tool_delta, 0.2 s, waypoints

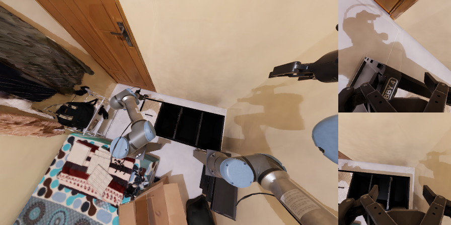R 391 322 238, 8 87 48, 98 1 -18, 88. L -479 1285 698, 42 87 28, 86 -47 20, 88. Camera 1598, -9 94 33, 100 10 0

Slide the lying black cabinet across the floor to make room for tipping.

L503504503499500500499
